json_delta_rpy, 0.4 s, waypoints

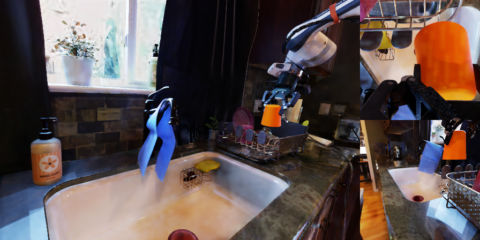R 464 -193 448, 5 45 -89, -99 13 1, 63. Camera 140 574 516, 76 -62 -18, -62 -78 8

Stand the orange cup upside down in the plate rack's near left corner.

{"arm": {"position": {"x": 35.4, "y": -33.6, "z": -0.8}, "rotation": {"roll": 6.7, "pitch": -1.2, "yaw": 1.7}, "grip": 0.26}}
